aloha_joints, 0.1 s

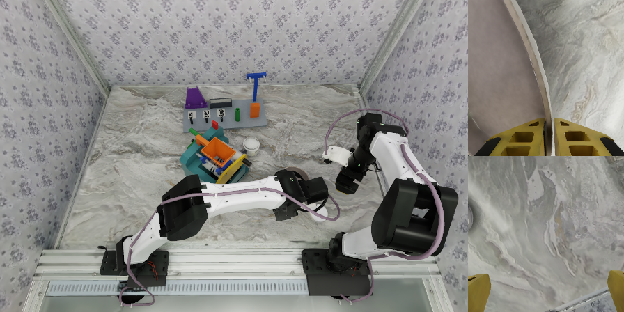R joints -12 85 60 -63 1 -73, 247 -366 103, 3 -4 -100, 86 -50 4, 85. L joints -76 131 112 -62 -14 7, 169 -147 66, 28 -6 -96, -95 -19 -26, 4. Camera -112 -3 855, 50 1 -86, 0 -100 -1
[-1.327, 2.294, 1.948, -1.077, -0.253, 0.117, 0.04, -0.218, 1.478, 1.051, -1.101, 0.021, -1.269, 0.92]

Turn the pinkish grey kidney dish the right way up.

[-1.313, 2.334, 1.942, -1.121, -0.297, 0.109, 0.00, -0.233, 1.486, 1.048, -1.129, -0.006, -1.310, 0.90]
